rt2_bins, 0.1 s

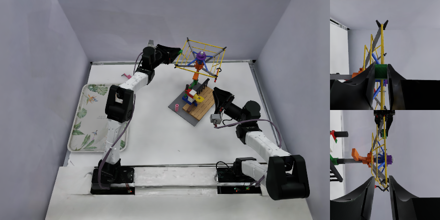R 329 -185 251, 64 77 1, -1 0 100, 24. L 598 -18 261, 74 -68 1, -1 0 100, 18. Camera -173 54 959, 50 0 -87, -1 -100 0

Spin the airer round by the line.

0 128 128 128 128 128 128 179 126 132 130 127 127 135 242
